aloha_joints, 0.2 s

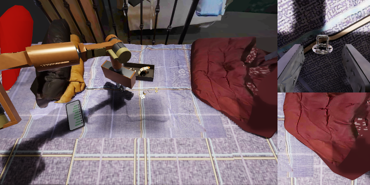R joints 158 -68 -64 -115 15 127 -4, 428 -460 327, 28 0 -96, 2 -100 1, 84. L joints -4 91 -26 -41 -45 76 -30, 475 97 44, -6 2 -100, -46 -89 1, 30. Camera 170 2 586, 45 0 -89, 0 -100 0
[-0.063, 1.595, -0.450, -0.715, -0.784, 1.321, -0.521, 0.36, 2.756, -1.190, -1.113, -2.010, 0.267, 2.210, -0.071, 1.00]

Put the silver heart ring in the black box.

[-0.055, 1.593, -0.447, -0.712, -0.778, 1.301, -0.512, 0.36, 2.758, -1.186, -1.109, -2.007, 0.270, 2.212, -0.074, 1.00]
